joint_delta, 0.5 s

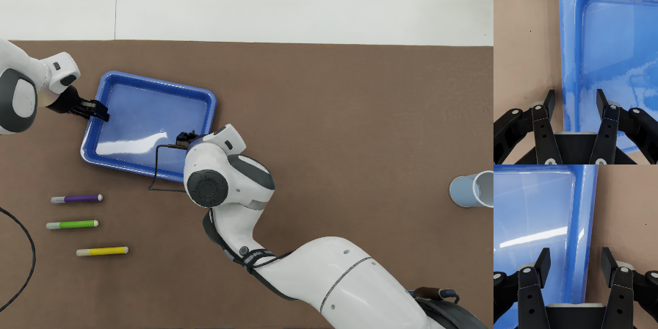R joints 34 44 7 -82 -34 149 74, 648 111 24, 48 13 -87, -10 -97 -20, 57. L joints 12 39 -17 -81 -3 115 14, 703 403 22, -7 -22 -97, -18 -96 23, 57. Camera 444 12 865, 15 -2 -99, 0 -100 2

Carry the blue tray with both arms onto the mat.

R500495499492499501502457 L504498500496501511510458
